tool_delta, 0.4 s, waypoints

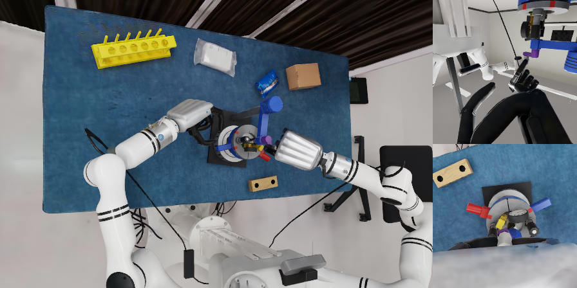R 499 703 43, -1 100 -1, -97 0 24, 16, tips -10 100 114, -28 114 143, -26 72 85, -38 80 64, -56 81 57. L 327 708 74, 85 0 -53, 53 2 85, 28, tips 24 95 112, 48 124 136, 41 79 83, 54 82 67, 68 86 54. Camera 967, 42 91 6, 91 -42 0

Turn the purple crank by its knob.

R501526500500499499484t500500500i500500500r500500500 L500500500500500500506t499501499i500498500
